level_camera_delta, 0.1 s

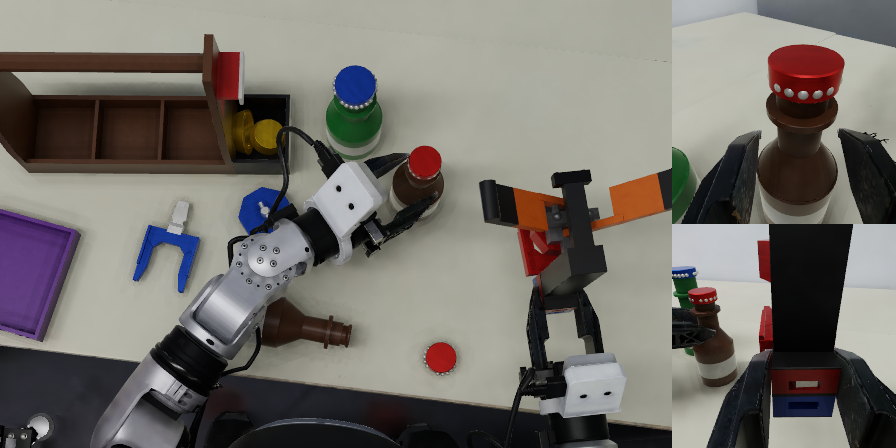R 200 843 154, -11 0 99, 99 0 11, 30. L 76 884 274, 81 20 55, 56 -2 -83, 43. Camera 967, 0 97 25, 100 0 0

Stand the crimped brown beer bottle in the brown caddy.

R500500500500500500470 L504500503502500500457
